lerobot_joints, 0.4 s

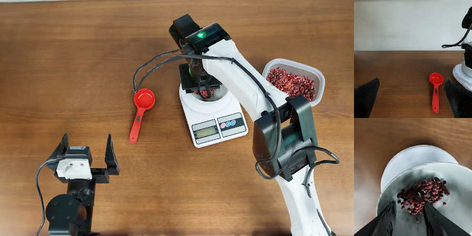R joints 31 135 120 -71 3 24, 418 -12 74, 9 -1 -100, 13 -99 2, 33. L joints -2 1 2 -6 -1 1, 243 244 180, 99 0 -11, 0 -100 1, 95. Camera 31 35 904, 34 1 -94, -1 -100 -2
{"right_j1.pos": 30.7, "right_j2.pos": 134.9, "right_j3.pos": 120.0, "right_j4.pos": -71.1, "right_j5.pos": 3.2, "right_j6.pos": 23.7, "right_grip.pos": 34, "left_j1.pos": -1.5, "left_j2.pos": 0.7, "left_j3.pos": 1.7, "left_j4.pos": -6.4, "left_j5.pos": -1.2, "left_j6.pos": 1.2, "left_grip.pos": 100}

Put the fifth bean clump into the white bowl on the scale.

{"right_j1.pos": 29.4, "right_j2.pos": 130.6, "right_j3.pos": 129.8, "right_j4.pos": -80.3, "right_j5.pos": 3.1, "right_j6.pos": 23.4, "right_grip.pos": 63, "left_j1.pos": -1.5, "left_j2.pos": 0.7, "left_j3.pos": 1.7, "left_j4.pos": -6.4, "left_j5.pos": -1.2, "left_j6.pos": 1.2, "left_grip.pos": 100}
